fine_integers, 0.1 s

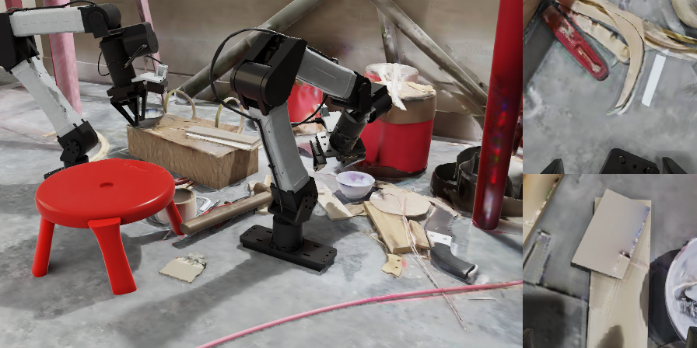R 242 -288 108, 36 44 -82, 77 -64 -1, 69. L 67 146 196, 11 -22 -97, -91 -42 0, 44. Camera -866 -771 603, 78 48 -40, 52 -85 0
24154,-28850,10798,-25146,-11750,-7745,6897,6680,14596,19603,25260,-16071,3161,4392

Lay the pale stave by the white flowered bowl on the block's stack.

23943,-28984,10398,-25156,-11709,-7688,7032,6682,14600,19609,25268,-16062,3158,4415
